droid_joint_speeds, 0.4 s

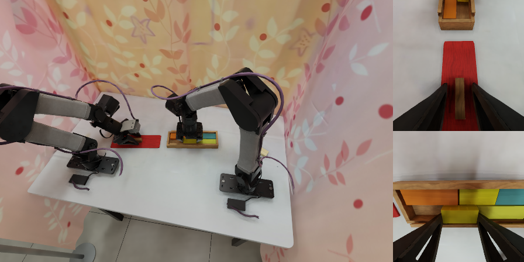R joints 57 100 58 -46 2 48, 169 -63 36, 4 1 -100, 14 -99 -1, 58. L joints -11 67 15 -23 37 66, 147 179 22, 9 -64 -77, -99 -15 1, 42. Camera -277 -162 707, 60 9 -80, 15 -99 0

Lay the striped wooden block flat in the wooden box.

[-0.04, -0.14, 0.05, -0.20, 0.00, 0.01, 0.19, 0.00, 0.00, 0.00, 0.00, 0.00, 0.00, 0.52]
